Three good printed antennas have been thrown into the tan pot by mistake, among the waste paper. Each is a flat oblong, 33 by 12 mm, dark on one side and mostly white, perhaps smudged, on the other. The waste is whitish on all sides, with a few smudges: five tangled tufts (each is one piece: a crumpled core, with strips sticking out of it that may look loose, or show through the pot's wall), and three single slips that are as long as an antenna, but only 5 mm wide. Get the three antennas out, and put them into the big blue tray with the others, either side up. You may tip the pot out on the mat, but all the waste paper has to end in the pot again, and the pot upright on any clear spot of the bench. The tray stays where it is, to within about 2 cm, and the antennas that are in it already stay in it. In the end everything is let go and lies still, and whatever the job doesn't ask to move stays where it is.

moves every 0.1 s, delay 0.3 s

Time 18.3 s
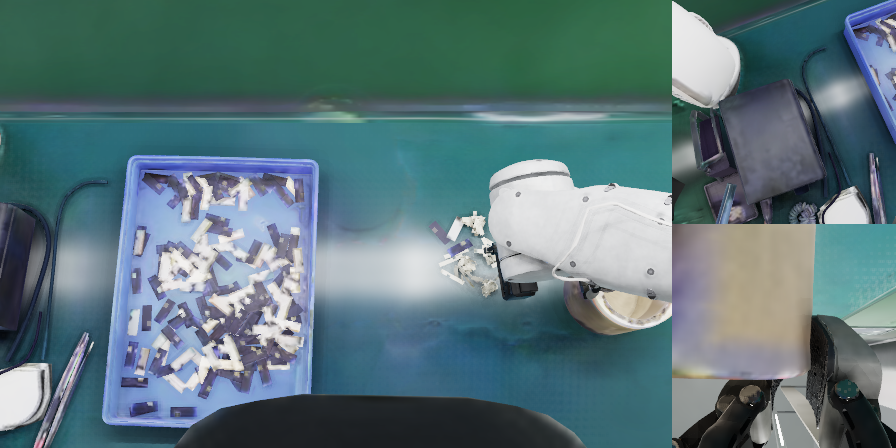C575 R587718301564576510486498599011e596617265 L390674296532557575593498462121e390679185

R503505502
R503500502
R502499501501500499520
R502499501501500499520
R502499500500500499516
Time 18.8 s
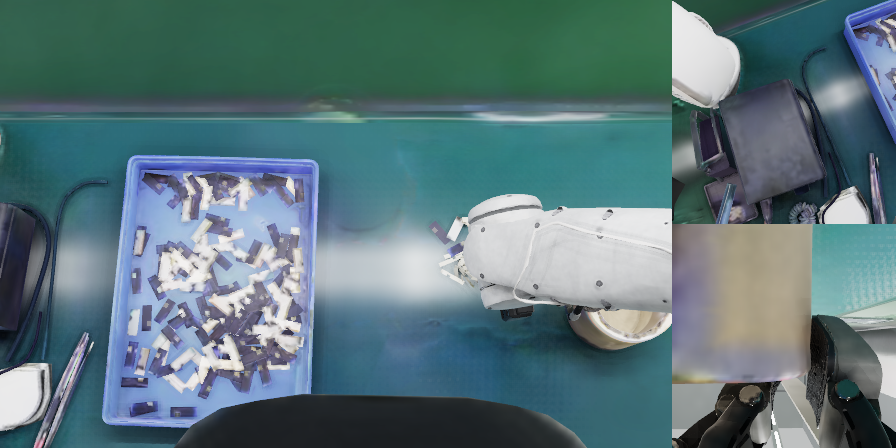C575 R588726299569571512483501599011e587619270 L390674296532557575593498462121e390679185

hold
hold
hold
hold
hold
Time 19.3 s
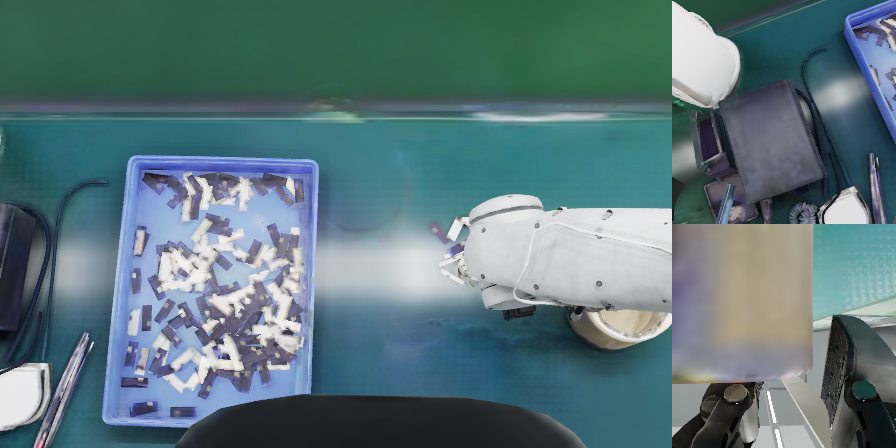C575 R589725299570571512483500599030e587619269 L390674296532557575593498462121e390679185

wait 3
R497482501500500501500
R495464501500501502500
R475470507503507513511
R456485510504513523511e503477490
R448494513505516526517e500485494
R449496515505515525512
R449501513504515526517
R449502512504516526512
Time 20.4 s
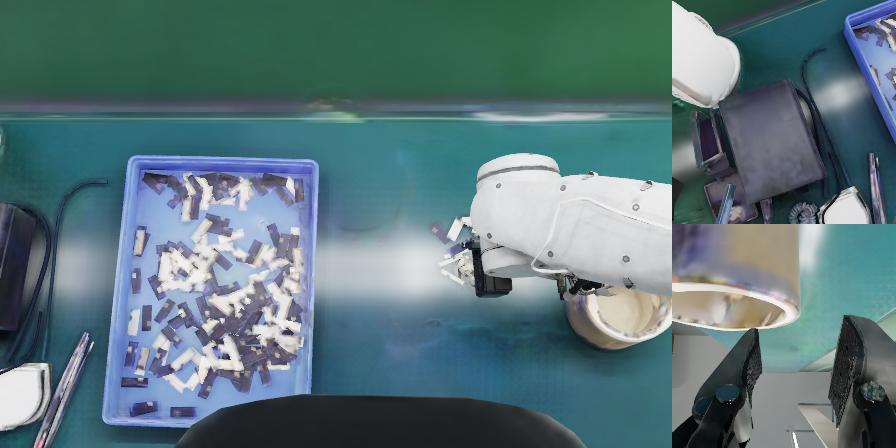C575 R576716300554584505497496600042e590610265 L390674296532557575593498462121e390679185

R448502511503516526517
R448502510503515526512
R453502509503514524515e517522497
R457502508503513522509e517525498
R475502503501507513505
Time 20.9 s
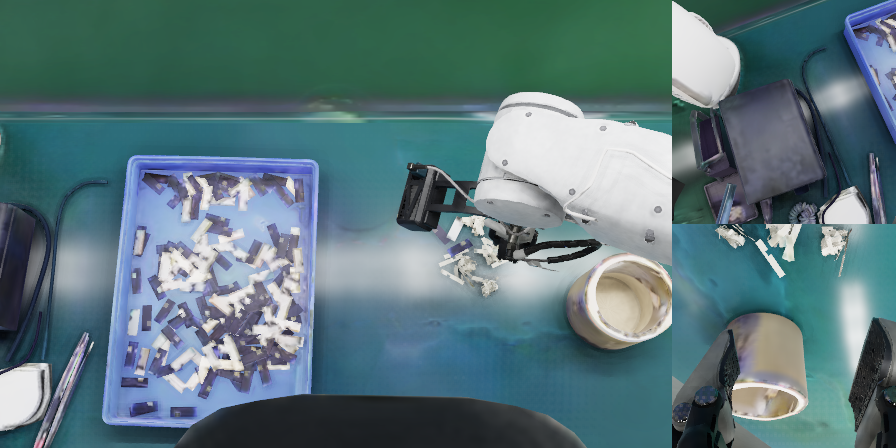C575 R550716307511599503528494596068e595612264 L390674296532557575593498462121e390679185

R493501499499502504500
hold
hold
hold
hold
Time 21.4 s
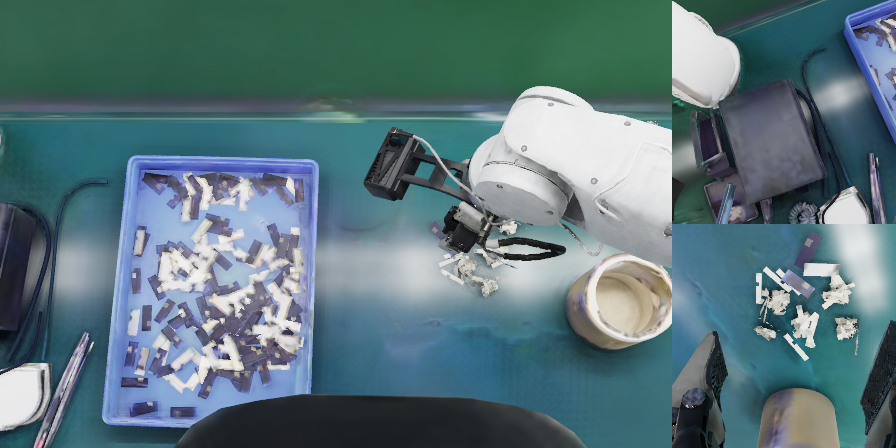C575 R536716309488599506542500591079e600619263 L390674296532557575593498462121e390679185

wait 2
R514511503500490497487
R527522506499481494487
R539532508498477492474
R542535510498474491481
R534538507498482493484e501525504
R523539504499490496493e501528503
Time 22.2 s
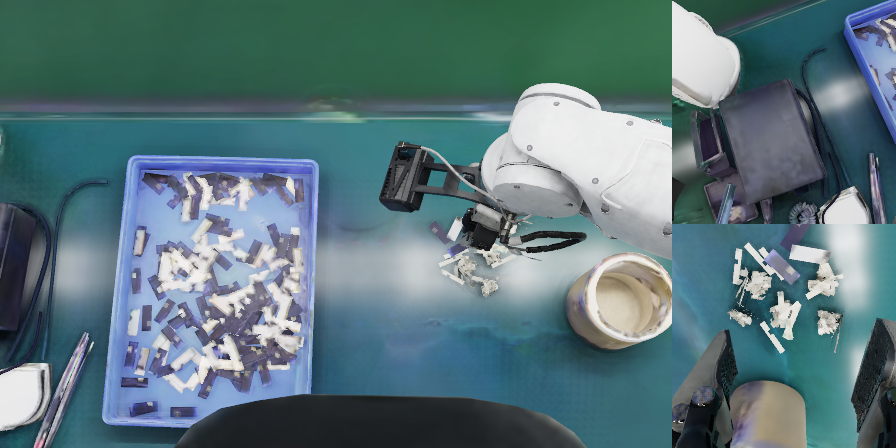C575 R543722311492600503524499597064e600621263 L390674296532557575593498462121e390679185

R510524500499496499500
R503508499
hold
hold
hold
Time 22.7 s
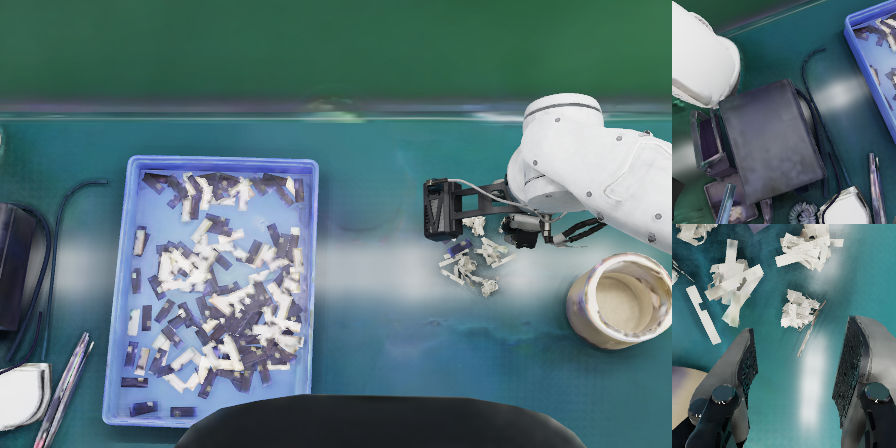C575 R556737314500600500500500600045e599630265 L390674296532557575593498462121e390679185

R499507500
R500515500
R501519499
R502519499
R502512499500500500460
R501505499500500500460
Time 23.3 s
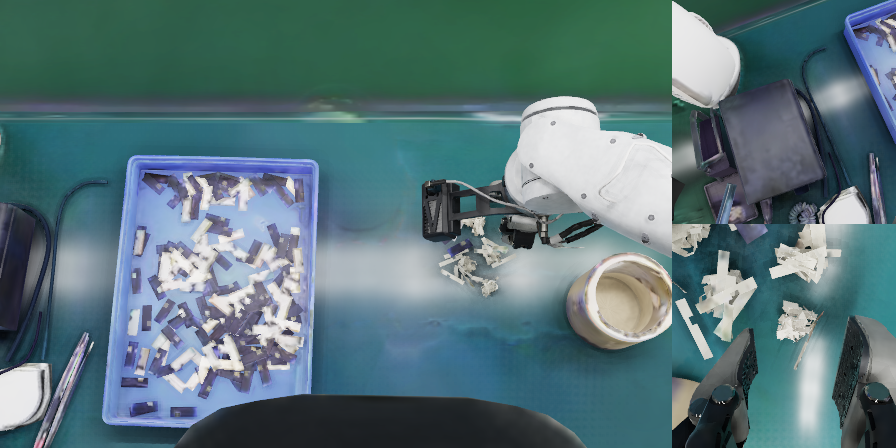C575 R556740314500600500500500600044e599632266 L390674296532557575593498462121e390679185

R500501500500500500470
R501500500500500500471
R501500500500500500471
R501500500500500500471
R501492500
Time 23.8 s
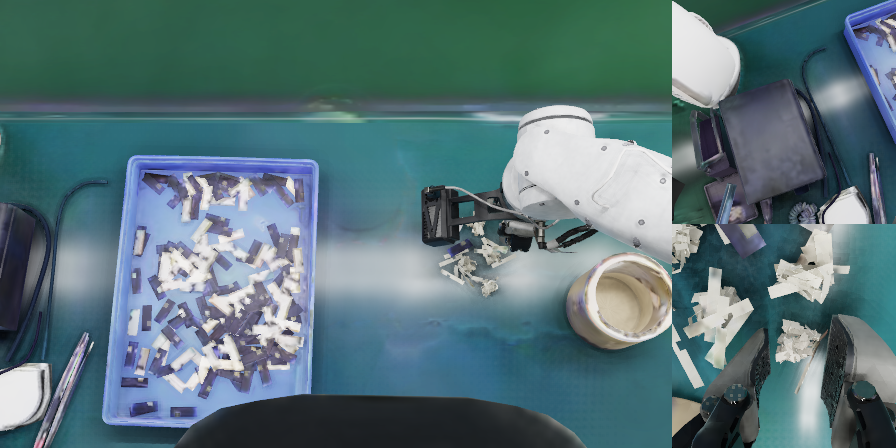C575 R556744314500600500500500600030e598634266 L390674296532557575593498462121e390679185

R501484500
R500479501
R499479502e508494495
R499487502e506499496
R498495501
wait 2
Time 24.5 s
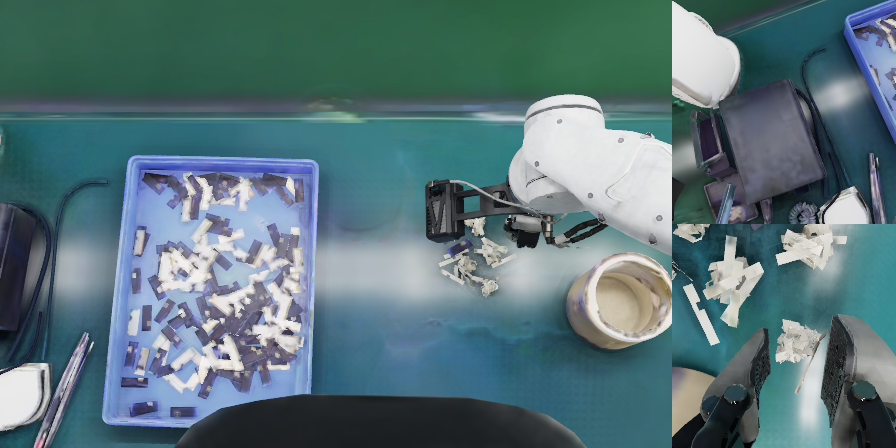C575 R557737314500600500500500600030e600631265 L390674296532557575593498462121e390679185

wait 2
R507486493
R515473487
R525462481
R531459475
R536463471
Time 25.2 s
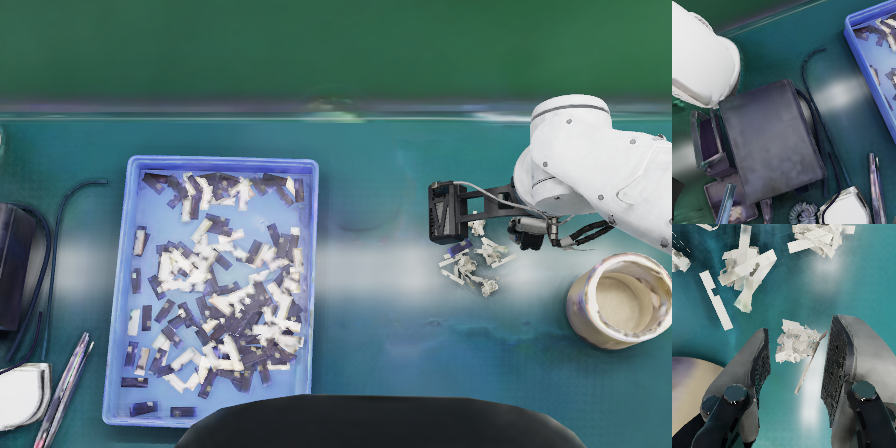C575 R558733311500600499500501600030e604630261 L390674296532557575593498462121e390679185

R539469468e540502448
R542482465e539514443
R543491464
R532511472
R520527482
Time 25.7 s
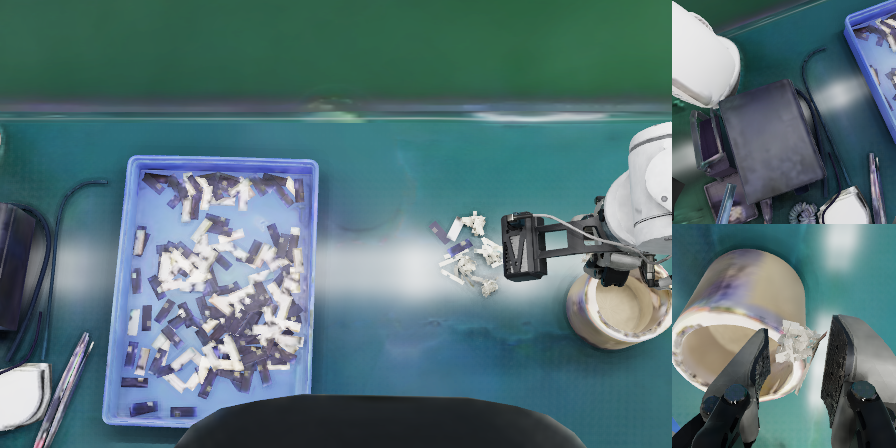C575 R574717298501600499499501600030e620624244 L390674296532557575593498462121e390679185

R508535489
R501536495
R499521498499500499514
R501507497499500499507
R501501500500500500505
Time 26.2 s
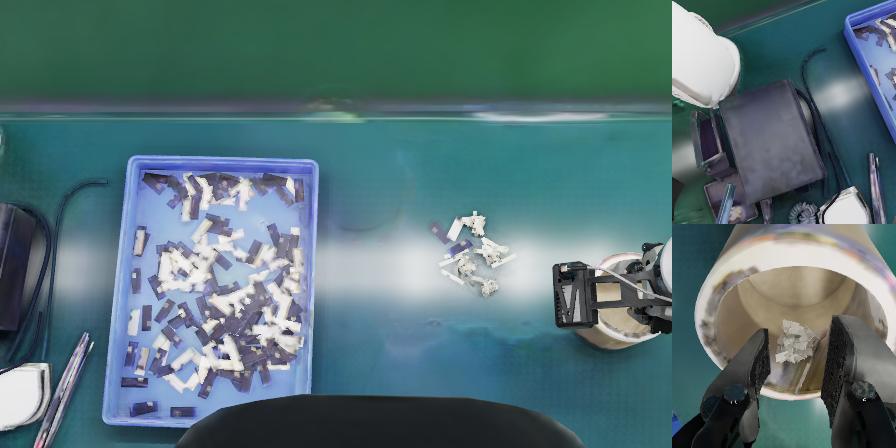C575 R588726287500600501500499600030e629632226 L390674296532557575593498462121e390679185

hold
hold
hold
hold
hold
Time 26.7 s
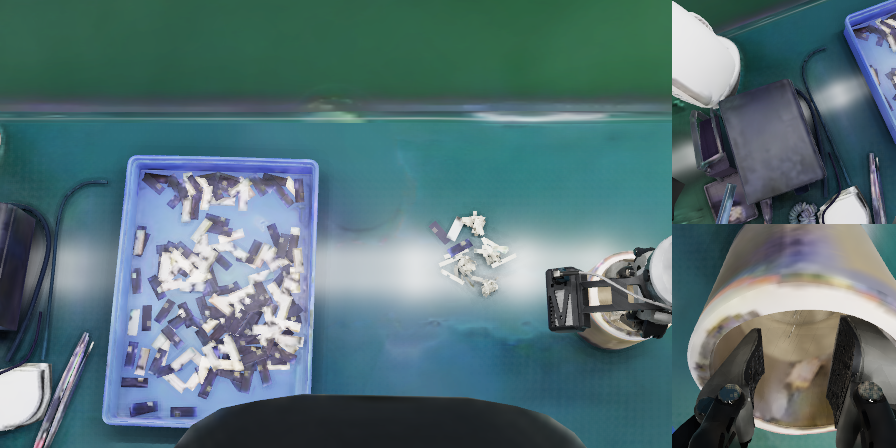C575 R588729286500600500500500600037e629633228 L390674296532557575593498462121e390679185

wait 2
R501481499
R502463498
R482462515
R463471529
R453488535
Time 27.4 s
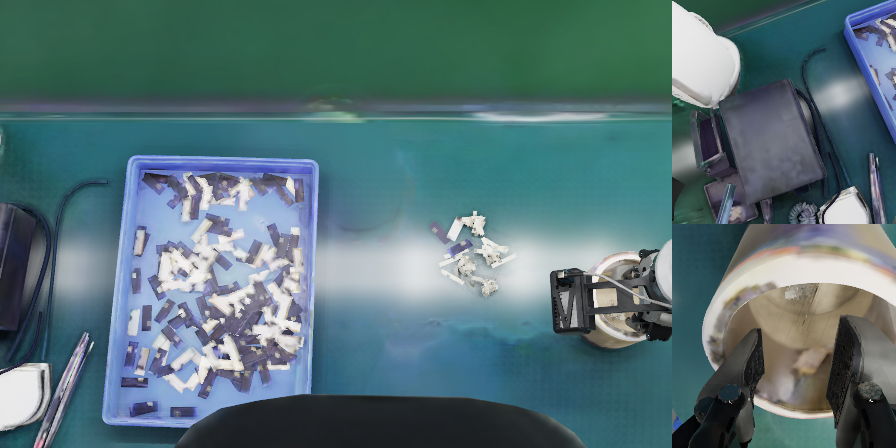C575 R589725285500600499500501600037e628632229 L390674296532557575593498462121e390679185

R451503537
R450517533e464506554
R451524532e462516549
R451530529499500500507
R451530529499500500507
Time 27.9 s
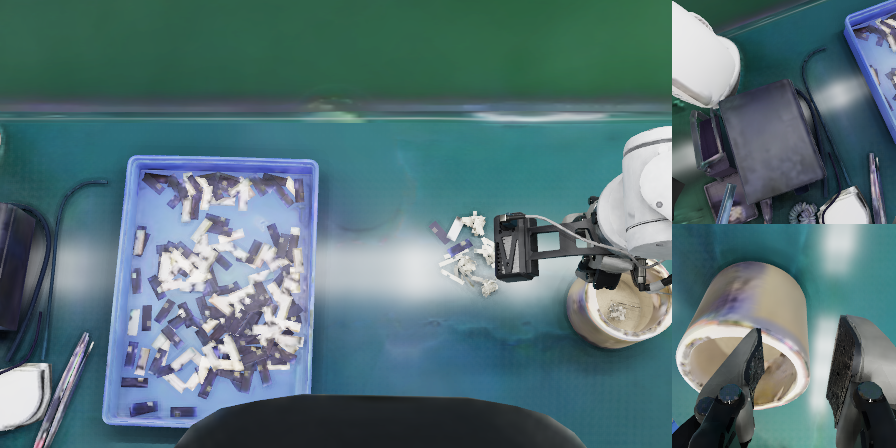C575 R569718300500600501501499600037e618625246 L390674296532557575593498462121e390679185

R463533522499499500505
R474536515e473529518
R489523506e488521507
R495508499
hold
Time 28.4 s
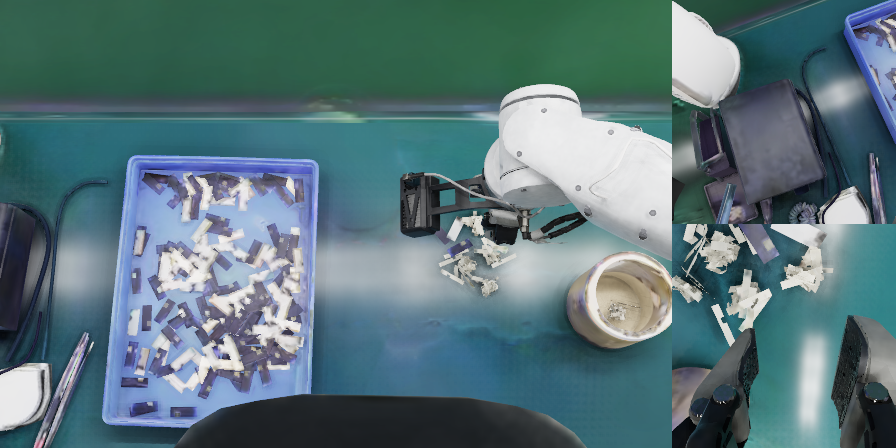C575 R548733314500600501500499600043e599633265 L390674296532557575593498462121e390679185

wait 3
R499507500
R499514500
R499519498
R500520498
R500512498500500500460
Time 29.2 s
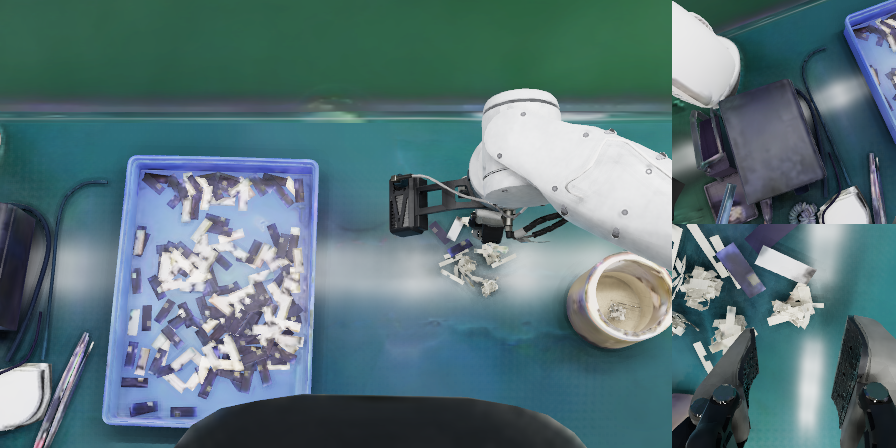C575 R546738315500600500500500600043e596639267 L390674296532557575593498462121e390679185

R500504499500500500460
R499501500500500500470
R499501500500500500478
R499500499500500500478
R500500499500500500478
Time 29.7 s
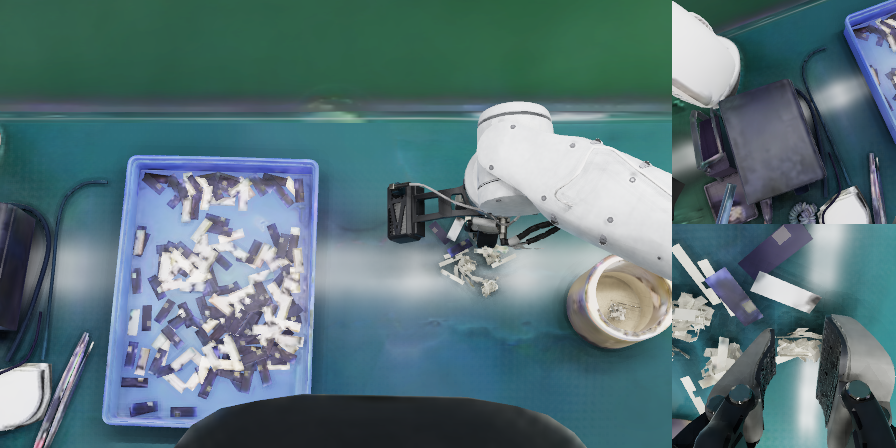C575 R546744315500600500500500600023e595642268 L390674296532557575593498462121e390679185

R500492499
R500484500
R500479502
R500479502e507495496
R500487502e506499497
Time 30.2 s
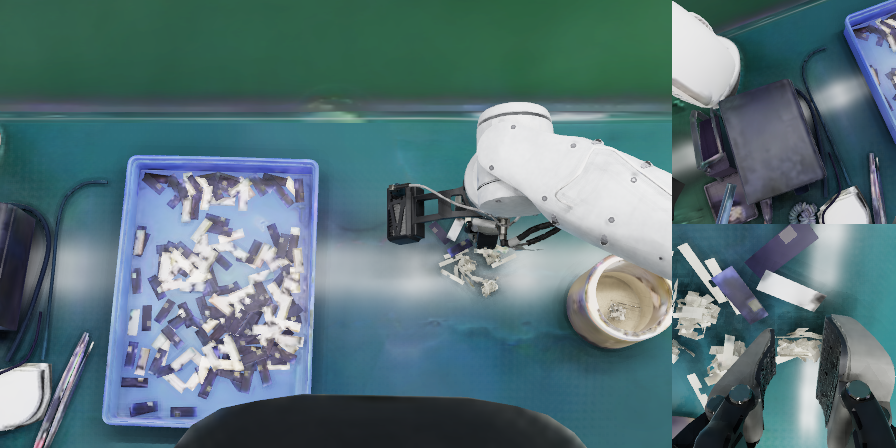C575 R546742314500600500500500600023e595641267 L390674296532557575593498462121e390679185

R499495501
hold
hold
hold
hold
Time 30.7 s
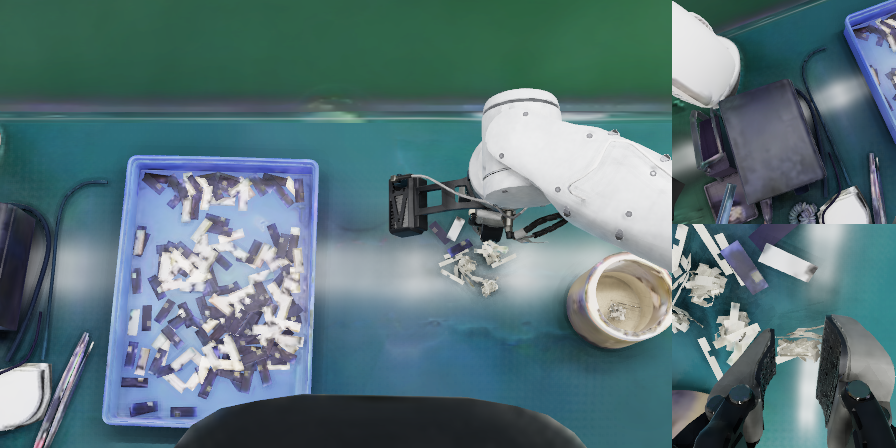C575 R546736315500600500500500600023e599639266 L390674296532557575593498462121e390679185

R510488493500499500490
R520477487500498500490
R533468482500497500490
R540465476500495500490
R544466473501495500490
R544468473501495500490e541494452
R547477471501495501490e537502448
R548484470501496501490
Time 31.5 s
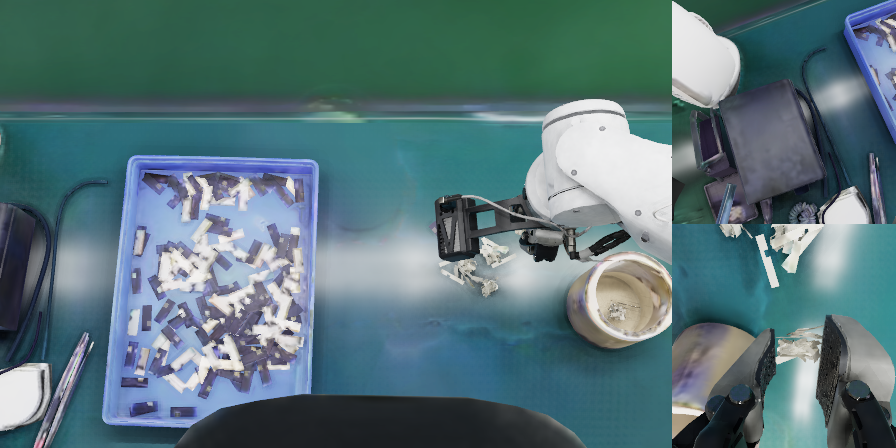C575 R560724305501600499493501600023e612633254 L390674296532557575593498462121e390679185

R547498470501496500490
R544508472501496500490
R525524481
R508534494
R500538498
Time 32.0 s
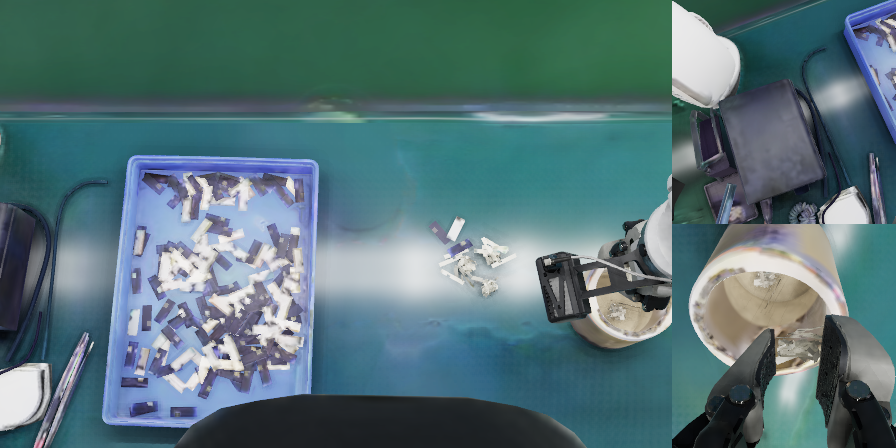C575 R584717290501600500483500599023e628634231 L390674296532557575593498462121e390679185

R500539497
R500523498499500500514
R501508497499500500508
R500501500500500500505
R500500501
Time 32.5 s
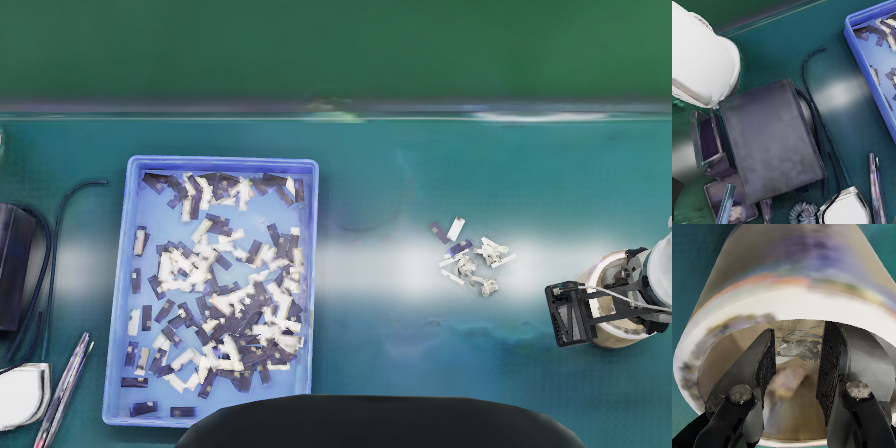C575 R588732287500600501483499598024e629635228 L390674296532557575593498462121e390679185

hold
hold
hold
hold
hold
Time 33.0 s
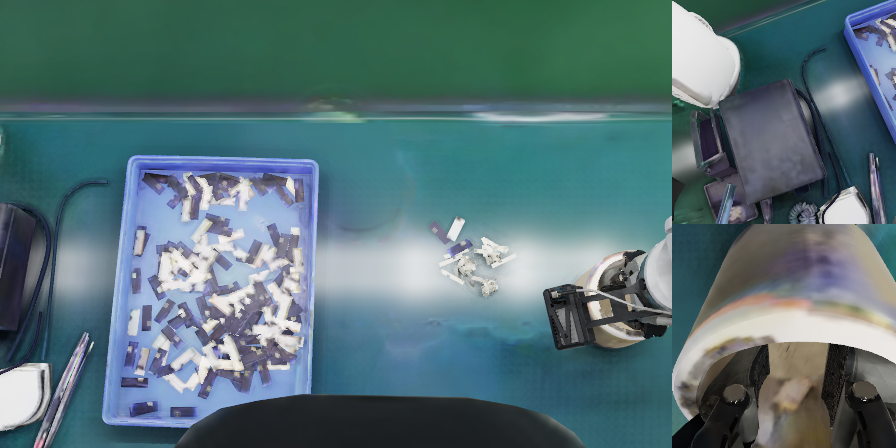C575 R588734287500600500483500598031e629636229 L390674296532557575593498462121e390679185

hold
R502482499
R503465499
R491455507501497500500
R480454512501494500500
R463471520502490500500
R452490525502487500500
R448511522500489500505
